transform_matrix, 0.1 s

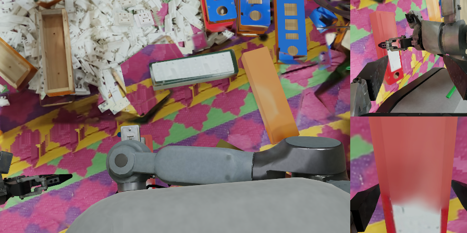R 210 98 31, 0 0 -100, 0 -100 0, 87. L 199 253 259, 21 -78 -59, -12 -62 77, 68. Camera 96 16 1201, 22 -2 -97, -9 -100 0
right matrix: 1.000 -0.001 0.000 0.210 -0.001 -1.000 0.001 0.098 0.000 -0.001 -1.000 0.031; gripper: 0.087
left matrix: 0.969 -0.120 0.215 0.199 0.095 -0.623 -0.776 0.253 0.227 0.773 -0.593 0.259; gripper: 0.068

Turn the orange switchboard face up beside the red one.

right matrix: 1.000 -0.001 0.003 0.212 -0.001 -1.000 0.007 0.099 0.003 -0.007 -1.000 0.059
left matrix: 0.970 -0.119 0.214 0.199 0.095 -0.623 -0.776 0.253 0.226 0.773 -0.593 0.259; gripper: 0.070
